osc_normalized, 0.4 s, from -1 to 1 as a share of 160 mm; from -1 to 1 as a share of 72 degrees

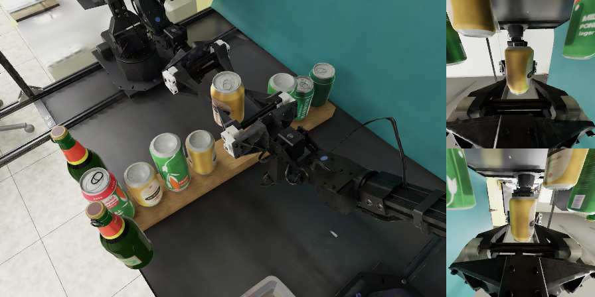R 14 3 246, 3 99 -15, -100 2 -4, 62. L 14 49 253, 3 -99 -13, 100 2 3, 63. Camera -245 -313 699, 32 45 -83, 79 -62 -3

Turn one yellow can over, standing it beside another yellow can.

[0.002, -0.028, -0.418, 0.000, 0.000, 0.000, -0.58, 0.003, 0.003, -0.413, -0.001, 0.000, -0.005, -0.57]
